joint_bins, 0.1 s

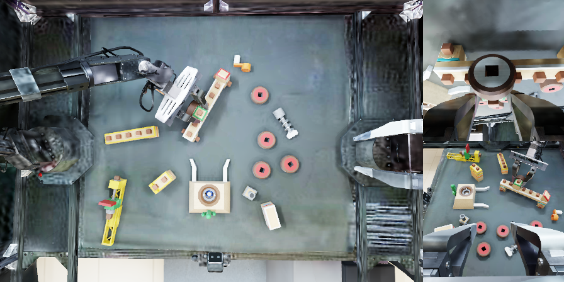R joints 1 -61 41 -1 58 2, -4 -255 308, 0 78 -63, 100 0 0, 43. L joints 29 11 25 -46 43 -90, 101 42 78, -30 -50 -81, 85 -52 0, 31. Camera -1 1 700, 4 2 -100, 1 -100 -2

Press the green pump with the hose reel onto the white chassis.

128 128 128 128 128 128 185 128 128 128 128 128 128 0
